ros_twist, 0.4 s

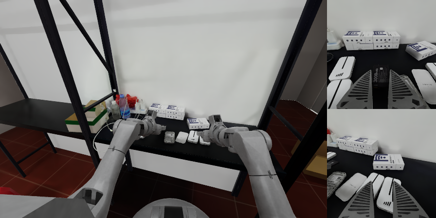R 402 -174 65, 82 11 -56, 14 -99 0, 53. L 475 81 49, 79 -29 -54, -32 -95 4, 46. Base. Camera -240 27 557, 89 4 -46, 5 -100 -1

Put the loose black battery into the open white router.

right_twist: {linear: {x: 0.000, y: 0.000, z: 0.000}, angular: {x: 0.00, y: 0.00, z: 0.00}}
right_gripper: {position: 0.052}
left_twist: {linear: {x: -0.076, y: -0.066, z: -0.004}, angular: {x: -0.05, y: 0.21, z: 0.32}}
left_gripper: {position: 0.039}
cmd_vel: {linear: {x: 0.000, y: -0.001}, angular: {z: 0.000}}
